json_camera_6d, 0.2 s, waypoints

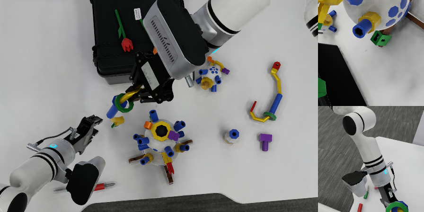R -40 -22 665, -58 45 67, -43 -88 22, 9. L -151 49 929, 32 -32 89, -37 82 43, 29. Camera 977, 0 -27 -96
{"right": {"position": [-0.040, -0.022, 0.665], "rotation": [-0.687, 0.165, -0.708, -0.431, -0.876, 0.215], "gripper": 0.009}, "left": {"position": [-0.151, 0.049, 0.929], "rotation": [0.869, 0.474, -0.144, -0.375, 0.819, 0.435], "gripper": 0.029}}

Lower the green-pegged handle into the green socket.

{"right": {"position": [-0.040, -0.026, 0.698], "rotation": [-0.780, 0.005, -0.626, -0.259, -0.913, 0.315], "gripper": 0.000}, "left": {"position": [-0.151, 0.049, 0.930], "rotation": [0.868, 0.476, -0.142, -0.378, 0.818, 0.433], "gripper": 0.030}}
